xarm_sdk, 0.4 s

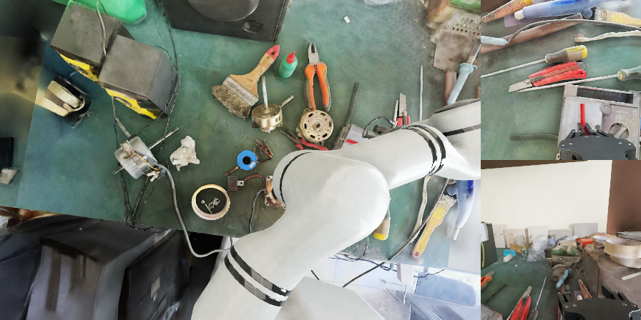R 421 -330 148, 93 24 -27, 25 -97 0, 64. L 388 -38 61, 8 -9 -99, -100 0 -8, 7. Camera 235 240 692, 5 0 -100, 31 -95 2
right.set_servo_cartesian([420.5, -330.4, 147.8, 179.3, -74.5, 15.4])
right.set_gripper_position(850)
left.set_servo_cartesian([388.3, -38.3, 60.9, -175.4, -5.2, -90.6])
left.set_gripper_position(99)

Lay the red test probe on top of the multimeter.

left.set_servo_cartesian([387.9, -39.0, 53.8, -175.5, -5.3, -90.7])
left.set_gripper_position(0)
